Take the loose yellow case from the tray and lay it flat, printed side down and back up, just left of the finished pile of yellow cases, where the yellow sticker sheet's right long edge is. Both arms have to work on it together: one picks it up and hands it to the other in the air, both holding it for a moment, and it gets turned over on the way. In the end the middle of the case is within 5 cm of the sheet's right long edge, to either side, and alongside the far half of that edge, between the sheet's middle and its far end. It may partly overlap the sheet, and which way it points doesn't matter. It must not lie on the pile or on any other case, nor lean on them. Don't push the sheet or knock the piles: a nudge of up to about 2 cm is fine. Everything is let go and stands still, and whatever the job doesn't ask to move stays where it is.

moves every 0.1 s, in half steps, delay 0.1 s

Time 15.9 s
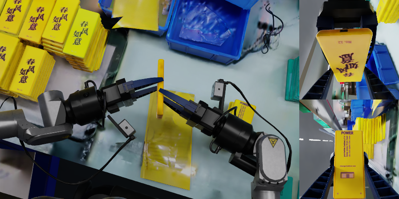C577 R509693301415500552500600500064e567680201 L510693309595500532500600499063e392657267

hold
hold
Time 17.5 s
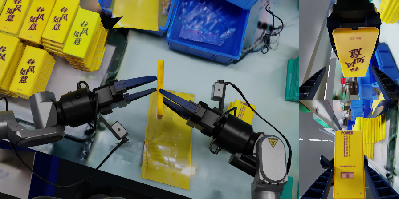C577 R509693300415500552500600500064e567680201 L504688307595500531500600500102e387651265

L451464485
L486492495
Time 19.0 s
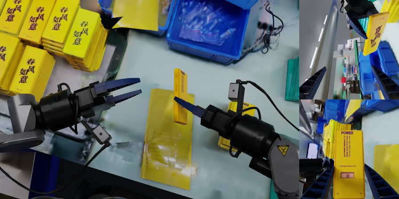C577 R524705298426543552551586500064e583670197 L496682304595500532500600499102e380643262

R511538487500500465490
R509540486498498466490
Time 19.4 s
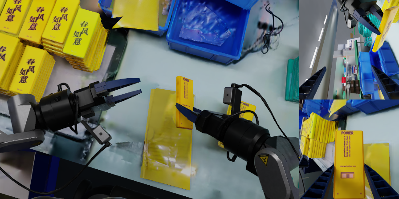C577 R527714295441562552572570499064e587668196 L496682304595500532500600499102e380643262

R505542486500498465490
R503544487500498465490
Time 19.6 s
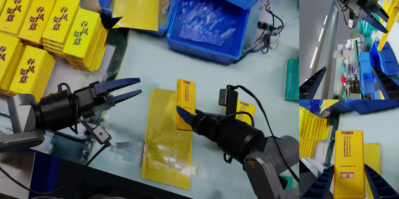C577 R529718294450570552581559499064e586668197 L496682304595500532500600499102e380643262

R497542488500498467490
R495542489498498467490
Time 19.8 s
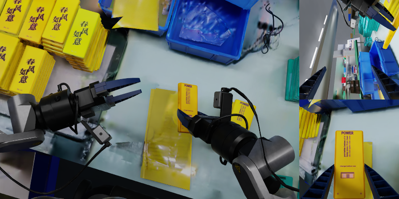C577 R530723293460576552588547499064e585669198 L496682304595500532500600499102e380643262

R495544489498498467490
R494544491500498467490e457528510
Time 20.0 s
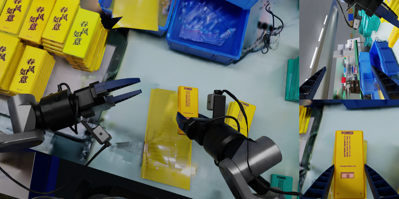C577 R531728292471581551594535499064e582671199 L496682304595500532500600499102e380643262

R494546491498498467490e456528513
R491546490497500470490
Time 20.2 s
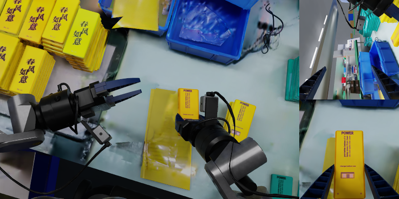C577 R532734292484584551598519500064e577675200 L496682304595500532500600499102e380643262

R494542491498500474490
R492532494499498480490
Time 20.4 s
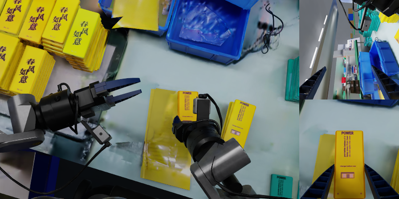C577 R532738291493586551600509499064e573677202 L496682304595500532500600499102e380643262

R495528495499500488490
R495524497e508494517
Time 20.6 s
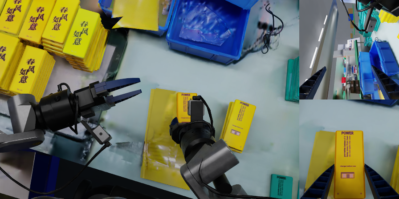C577 R532740291497586551600503499064e572677203 L496682304595500532500600499102e380643262

R498522499500500498490e517490519
R502516501501498494490
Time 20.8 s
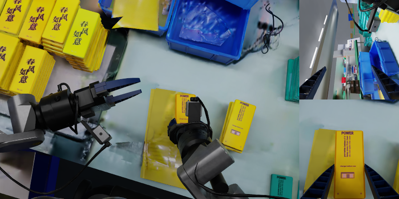C577 R531742290497586551600504499064e572677204 L496682304595500532500600499102e380643262

R500514500
R498514499
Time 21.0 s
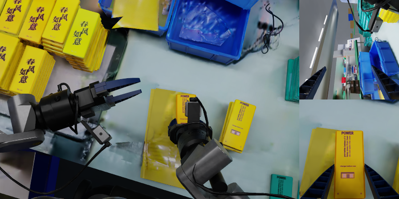C577 R532744290499586551600502499064e573677205 L496682304595500532500600499102e380643262

R498514499500500498490
R497514497e504496509
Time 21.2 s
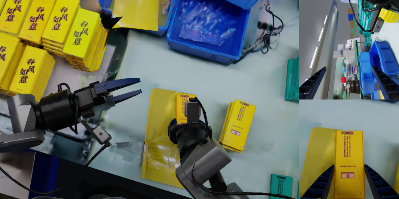C577 R532745290500586551600501499064e573677205 L496682304595500532500600499102e380643262

R498512499e509494510
R502504501
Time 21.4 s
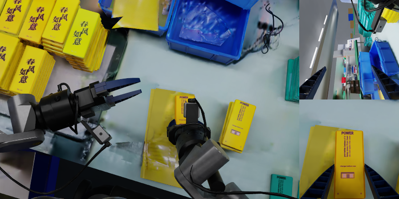C577 R531746290500586550600501499064e573676206 L496682304595500532500600499102e380643262

hold
hold
